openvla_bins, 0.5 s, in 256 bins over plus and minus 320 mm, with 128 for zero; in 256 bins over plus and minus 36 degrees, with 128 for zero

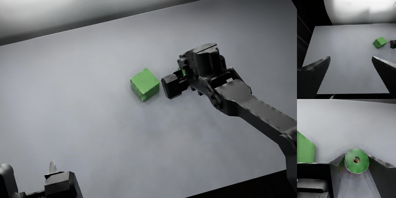R 107 -84 811, -31 -32 89, 90 -40 17, 37. L -206 124 450, -18 -43 88, 97 -21 10, 86. Camera 744, 0 -37 -93

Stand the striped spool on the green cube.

128 125 120 128 128 128 0 128 128 128 128 128 128 255
